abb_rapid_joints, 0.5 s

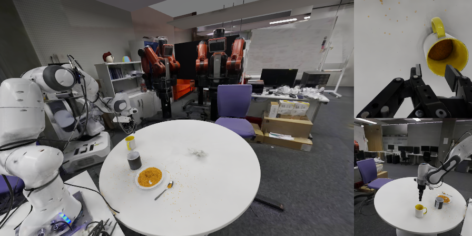R joints 36 22 -8 -116 4 138 -4, 536 285 164, 1 -1 -100, -48 88 -1, 40. Camera 129 -691 696, 64 65 -41, 69 -72 -8
MoveAbsJ [35.8,22.3,-8.0,-115.5,4.0,138.4,-3.5], vmax, fine, tool0;
g_MoveTo 40.3;

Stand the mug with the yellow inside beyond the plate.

MoveAbsJ [35.3,24.8,-7.1,-113.0,4.3,138.0,-3.6], vmax, fine, tool0;
